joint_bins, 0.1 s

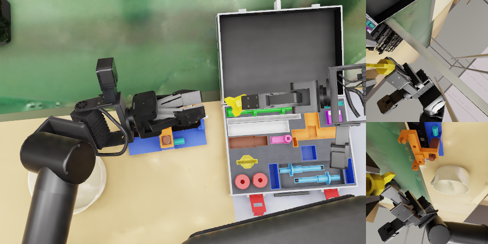R joints -84 -80 120 -126 48 -19 -10, 294 -108 273, 20 89 -41, -8 43 90, 29. L joints 0 26 -19 -107 47 42 -59, 316 -5 260, -4 -100 8, -73 8 68, 41. Camera 190 50 904, 15 -3 -99, -22 -98 0

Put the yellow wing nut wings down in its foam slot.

126 126 128 123 135 125 139 0 121 133 127 122 126 139 132 99
